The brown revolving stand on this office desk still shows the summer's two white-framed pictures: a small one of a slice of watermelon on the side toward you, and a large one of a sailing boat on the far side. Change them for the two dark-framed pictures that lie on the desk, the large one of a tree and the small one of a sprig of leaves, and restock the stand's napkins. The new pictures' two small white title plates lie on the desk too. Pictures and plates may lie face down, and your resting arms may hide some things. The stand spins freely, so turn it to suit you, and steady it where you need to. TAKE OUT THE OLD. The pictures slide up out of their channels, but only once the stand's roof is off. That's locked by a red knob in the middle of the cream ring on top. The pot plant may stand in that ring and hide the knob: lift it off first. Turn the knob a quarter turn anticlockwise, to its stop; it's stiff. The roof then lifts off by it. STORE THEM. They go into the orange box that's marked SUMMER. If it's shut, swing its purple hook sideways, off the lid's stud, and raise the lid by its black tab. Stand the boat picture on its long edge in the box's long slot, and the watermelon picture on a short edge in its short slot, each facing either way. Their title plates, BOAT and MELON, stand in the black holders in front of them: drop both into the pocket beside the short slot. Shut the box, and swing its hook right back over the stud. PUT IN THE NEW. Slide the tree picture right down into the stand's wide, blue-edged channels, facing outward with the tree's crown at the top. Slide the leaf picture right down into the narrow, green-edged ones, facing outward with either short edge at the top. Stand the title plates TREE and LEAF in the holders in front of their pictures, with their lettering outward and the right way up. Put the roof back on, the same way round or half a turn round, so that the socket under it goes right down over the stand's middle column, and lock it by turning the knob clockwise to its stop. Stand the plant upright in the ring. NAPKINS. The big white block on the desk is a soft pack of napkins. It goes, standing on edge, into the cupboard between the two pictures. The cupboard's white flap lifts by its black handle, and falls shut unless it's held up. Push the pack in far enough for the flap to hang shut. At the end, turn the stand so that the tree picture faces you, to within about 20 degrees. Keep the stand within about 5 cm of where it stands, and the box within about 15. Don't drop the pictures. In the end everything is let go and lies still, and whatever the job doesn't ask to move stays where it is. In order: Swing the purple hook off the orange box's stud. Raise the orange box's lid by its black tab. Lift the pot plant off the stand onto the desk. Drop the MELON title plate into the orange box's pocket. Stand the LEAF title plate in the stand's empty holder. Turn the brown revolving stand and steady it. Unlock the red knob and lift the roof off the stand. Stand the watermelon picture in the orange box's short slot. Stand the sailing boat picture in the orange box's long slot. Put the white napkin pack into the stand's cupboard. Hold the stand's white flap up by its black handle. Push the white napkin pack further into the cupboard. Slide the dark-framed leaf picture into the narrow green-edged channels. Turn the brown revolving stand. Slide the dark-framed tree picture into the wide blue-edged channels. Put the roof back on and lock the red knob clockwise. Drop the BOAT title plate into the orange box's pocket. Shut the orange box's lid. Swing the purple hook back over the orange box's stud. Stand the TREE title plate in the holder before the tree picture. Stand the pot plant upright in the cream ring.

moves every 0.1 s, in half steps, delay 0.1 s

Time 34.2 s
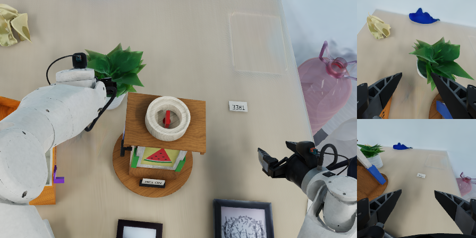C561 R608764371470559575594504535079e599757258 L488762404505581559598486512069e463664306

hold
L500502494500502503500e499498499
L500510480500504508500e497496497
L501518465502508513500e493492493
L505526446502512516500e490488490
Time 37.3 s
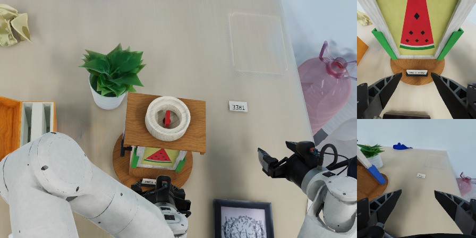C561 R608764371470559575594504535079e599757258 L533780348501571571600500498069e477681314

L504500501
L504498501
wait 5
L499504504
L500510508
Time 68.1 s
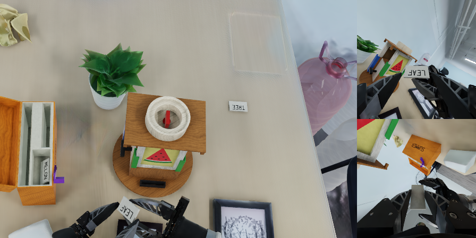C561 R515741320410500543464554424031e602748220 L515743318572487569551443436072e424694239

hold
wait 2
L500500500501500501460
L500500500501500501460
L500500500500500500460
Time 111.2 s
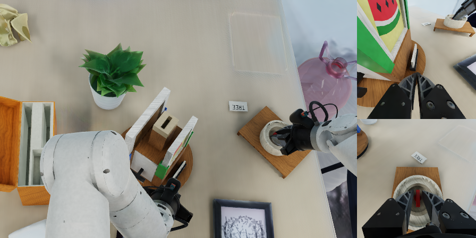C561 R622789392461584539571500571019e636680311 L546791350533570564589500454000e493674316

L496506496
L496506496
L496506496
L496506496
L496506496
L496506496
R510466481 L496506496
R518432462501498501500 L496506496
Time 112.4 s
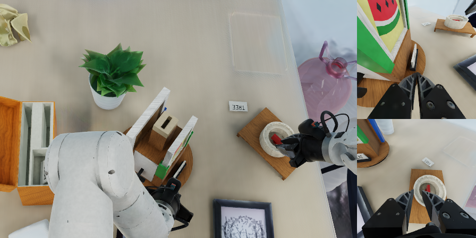C561 R618776378455580539566501575019e646667298 L547791350533569564589500455000e495673316

R438416432516490521500 L496506496
R438416435516490521500 L496506496
R437414436519490521500 L496506496
R437414439519490521500 L496506496
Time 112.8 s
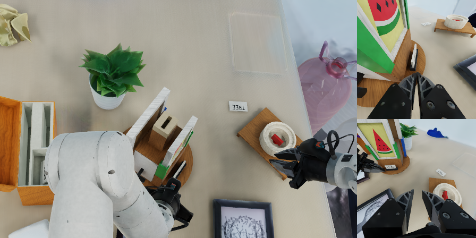C561 R607763361442570541560502580019e654660281 L547791350533569564589500455000e495673316

R435412437517488520500 L496506496
R440414436517488517500 L496506496
R444418432516488515500 L496506496
R444422429516488515500 L496506496
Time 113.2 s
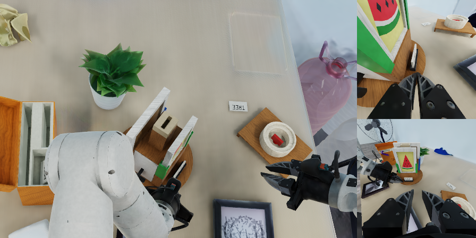C561 R594748346429556543553502585019e655652270 L547791350533569564589500455000e495673316

R467452460510494507500 L496506496
R493482490 L496506496
R501496501 L496506496
L496506496
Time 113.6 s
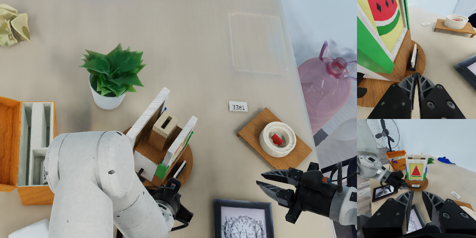C561 R589740339425551543550500587019e652645264 L547791350533569564589500455000e495673316

L496506496
L496506496
L496506496
L496506496
L493474490497500503527
L490444485497500503527
L483412483500500500520
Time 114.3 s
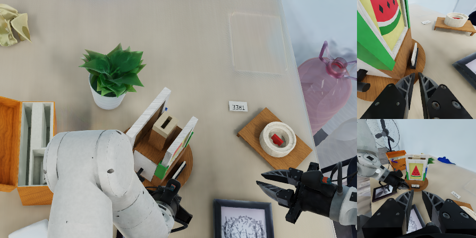C561 R589740339425551543550500587019e652645264 L545788348532571562589500454016e493670314

L471402481
L464398482500504500500
L466398484499506501500
L473394496499504501500
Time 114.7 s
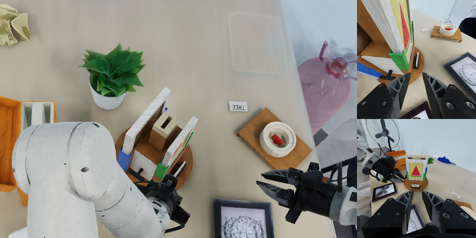C561 R589740339425551543550500587019e652645264 L539770343532573560588500453028e485652307

L484390502499504501500
L493388516500504500500
L499386524500506500500e445440416
L499396550500506500500e455460431
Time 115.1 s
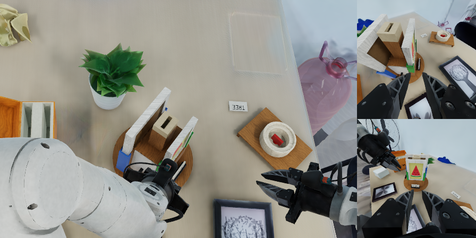C561 R589740339425551543550500587019e652645264 L536751342533576556586500449028e475636293

L501406574500506500500
L500444555
L502474524
L501496501
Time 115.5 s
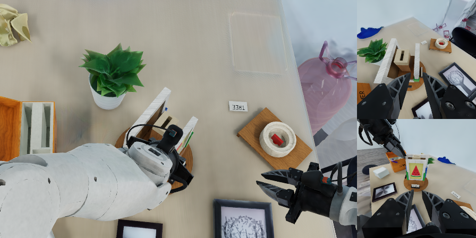C561 R589740339425551543550500587019e652645264 L536737352534577554585500447028e469631284

L501496501
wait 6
L503506506
L506510508
L507514510
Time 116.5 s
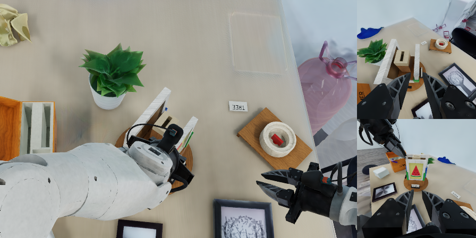C561 R589740339425551543550500587019e652645264 L536737352535576554585500447028e470631285

L504512510
L504512510
L504510510
L504510507
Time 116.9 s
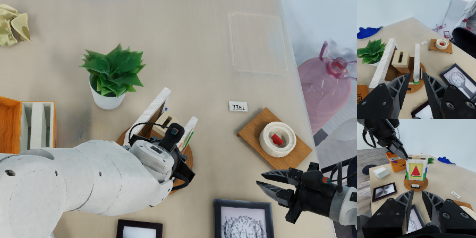C561 R589740339425551543550500587019e652645264 L537739354535576554585499447028e471633287

L503508506
L503508506
L503506506
L503508506
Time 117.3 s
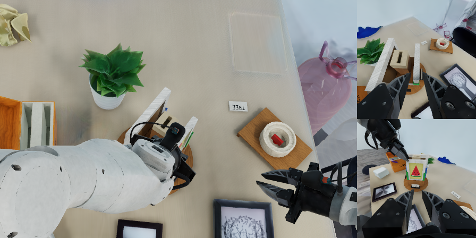C561 R589740339425551543550500587019e652645264 L538741355535577554585499447028e472634289

L503508506
L502508507
L503508508
L504508507
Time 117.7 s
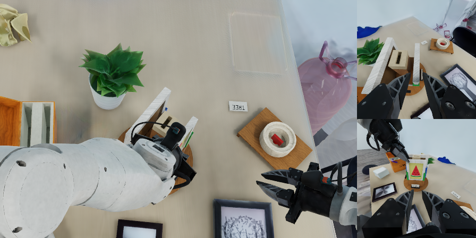C561 R589740339425551543550500587019e652645264 L538742356535576554585499447028e473634290

L503508506
L502508507
L502508507
L501506504
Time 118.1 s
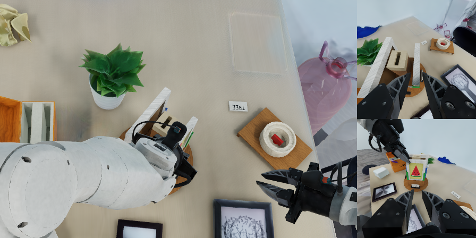C561 R589740339425551543550500587019e652645264 L539743357535576554585499447028e473635292

L500504503
hold
hold
hold
L500502500501502501473
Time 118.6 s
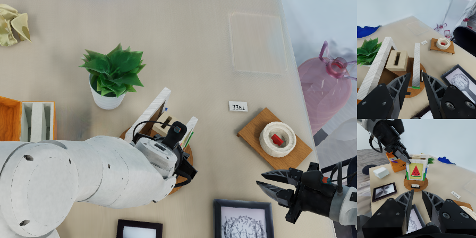C561 R589740339425551543550500587019e652645264 L539744357535576554585499447028e474636292

L500502500501500501473
L500502500499500501486
L499502499499500501487
L499502499500500500487
